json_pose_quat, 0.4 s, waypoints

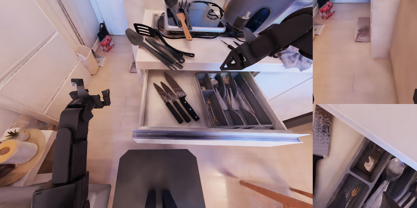R 523 -245 36, 35 25 -90, 54 -84 -2, 36. L 513 300 -104, 93 2 -37, 1 -100 -1, 99. Base. Camera 217 25 282, 50 -2 -86, -1 -100 1
{"right": {"position": [0.523, -0.245, 0.036], "rotation": [0.071, -0.938, -0.270, -0.207], "gripper": 0.036}, "left": {"position": [0.513, 0.300, -0.104], "rotation": [0.007, -0.827, -0.003, -0.561], "gripper": 0.099}, "base": [0.000, 0.000, 0.000]}

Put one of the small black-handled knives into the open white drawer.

{"right": {"position": [0.651, -0.339, 0.039], "rotation": [0.043, -0.955, -0.205, -0.209], "gripper": 0.037}}
